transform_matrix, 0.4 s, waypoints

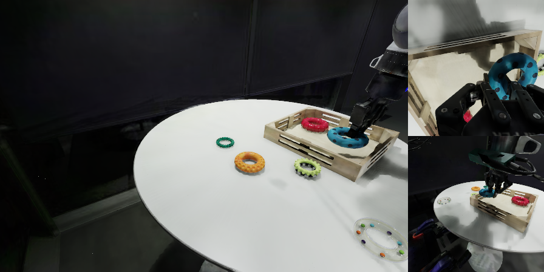R 500 -78 81, 13 21 -97, 7 97 22, 30. Camera 292 542 365, 76 -43 -49, -51 -86 -4
matrix: -0.990 0.071 0.125 0.500 0.096 0.973 0.208 -0.078 -0.107 0.218 -0.970 0.081; gripper: 0.030

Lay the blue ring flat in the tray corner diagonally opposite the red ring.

matrix: -0.989 0.076 0.124 0.500 0.100 0.975 0.200 -0.078 -0.106 0.210 -0.972 0.037; gripper: 0.000
